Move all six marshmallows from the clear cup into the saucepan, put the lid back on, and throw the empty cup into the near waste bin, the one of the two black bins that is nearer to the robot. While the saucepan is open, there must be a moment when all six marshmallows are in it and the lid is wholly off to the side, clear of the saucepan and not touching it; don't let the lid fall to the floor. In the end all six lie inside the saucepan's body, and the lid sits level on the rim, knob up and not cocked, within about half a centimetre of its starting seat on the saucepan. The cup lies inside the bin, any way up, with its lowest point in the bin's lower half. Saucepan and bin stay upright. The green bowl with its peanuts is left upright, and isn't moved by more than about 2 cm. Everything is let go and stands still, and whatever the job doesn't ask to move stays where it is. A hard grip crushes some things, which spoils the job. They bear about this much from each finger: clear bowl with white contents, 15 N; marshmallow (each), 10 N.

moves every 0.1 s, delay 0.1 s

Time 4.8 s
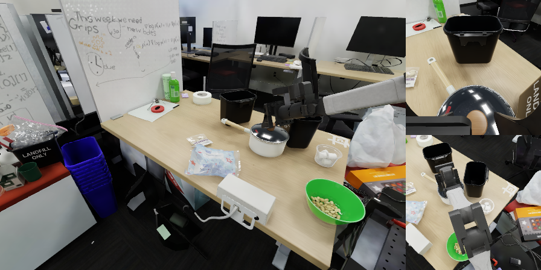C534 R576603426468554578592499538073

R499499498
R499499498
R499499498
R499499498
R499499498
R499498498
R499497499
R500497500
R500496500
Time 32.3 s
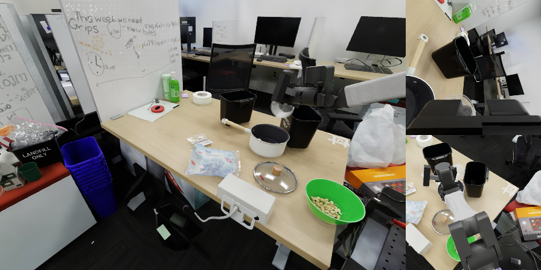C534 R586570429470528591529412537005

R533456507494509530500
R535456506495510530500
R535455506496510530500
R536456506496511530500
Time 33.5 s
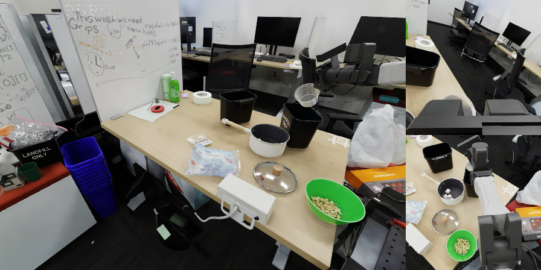C534 R622562439490528596590462521005

R506511501498501513500
R502516500498499509500
R501518501499498507500
R501518500499498505500
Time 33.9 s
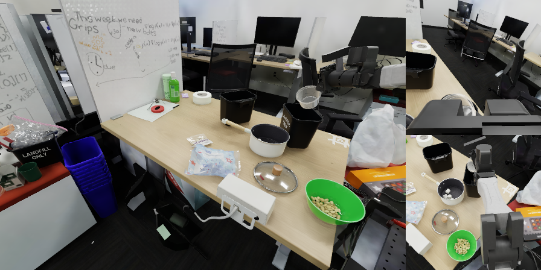C534 R624565439491528596594470518005

R502516501500499504500
R502512501500499504500
R502508502501499504500
R503506502501499504500
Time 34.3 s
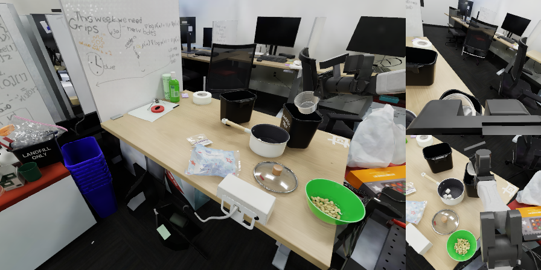C534 R624571438490529595594471518005

R503507502501499504500
R503509501500499504500
R503507501500499504500
R503505501499499504500
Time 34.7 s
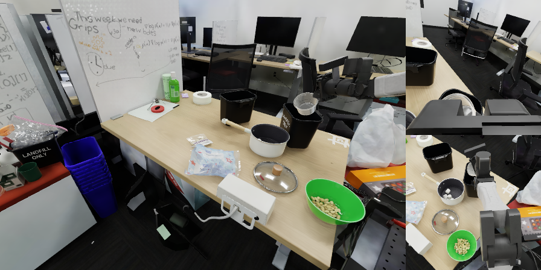C534 R624573439490528595594471518005

R502502501500499504500
R503500501500499504500
R503500501500499504500
R503501500499499504500
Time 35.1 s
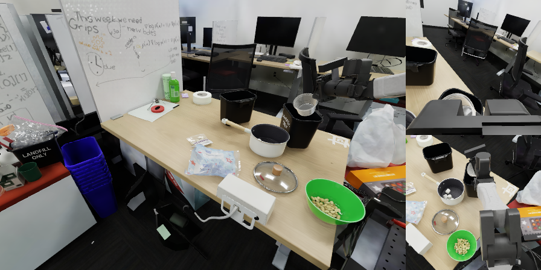C534 R624574439490528596594471518005

R503501500499499503500
R502501500
hold
R498501500
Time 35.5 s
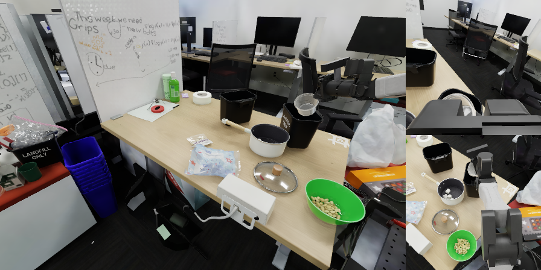C534 R625574439489528595595474518005

R498501500
hold
hold
hold
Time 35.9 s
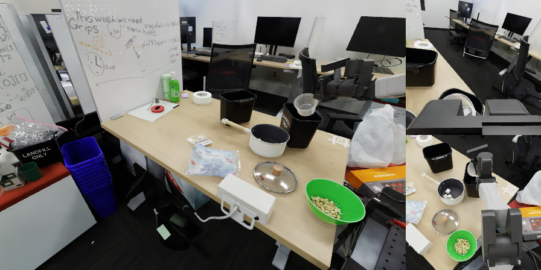C534 R625574439489528595595475519005

hold
hold
R499499500500500500530
R500499500500500500530
R500499500500500500520
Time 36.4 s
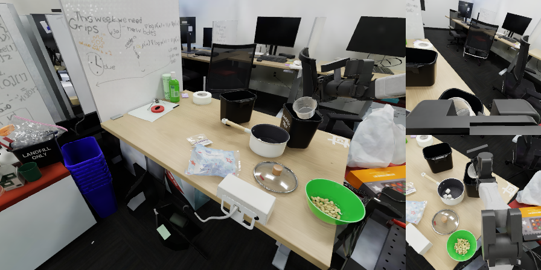C534 R625574439489528595595475519025

hold
hold
hold
hold
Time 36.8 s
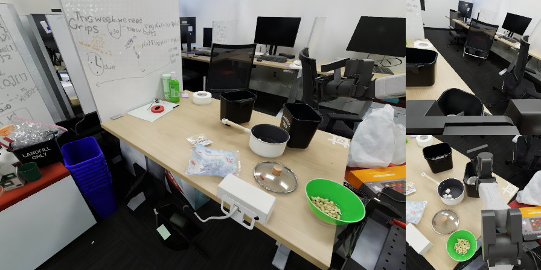C534 R625574439489528595595475519035

hold
R492499491498498500539
R485499482497496501539
R477499471495494502527
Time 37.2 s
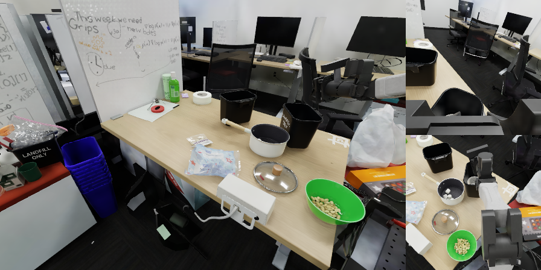C534 R625575439489529595595475519058

R469495461494493502505
R464483458495491503500
R462472459498491504500
R464471460499492505500
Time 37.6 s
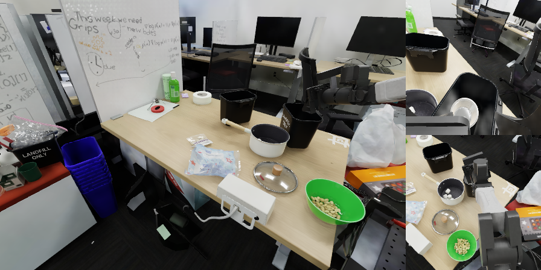C534 R617582429483540590594478527074

R467478458498492505500
R476485467498494504500
R476494467497494503500
R475498466497495503500
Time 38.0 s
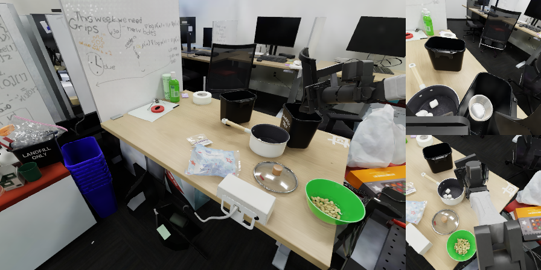C534 R608579419475541588592482535074

R472501460497494503500
R476495468499495503500
R477493470500495503500
R478494471501496504500
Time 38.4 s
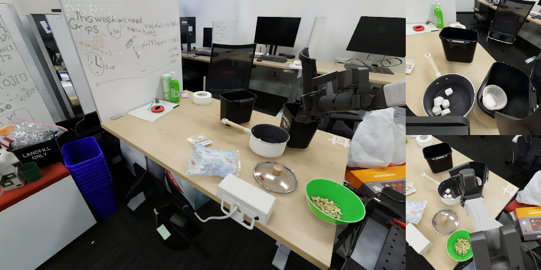C534 R601585410470548583590486541074

R475499466500495504500
R478493475502496504500
R477493478503496505500
R478493479505497505500
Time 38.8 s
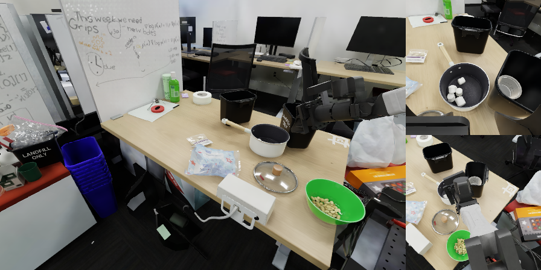C534 R595592400466553577588490546074

R476498474504496505500
R479493480505497505500
R479493482505497505500
R479492483506498506500
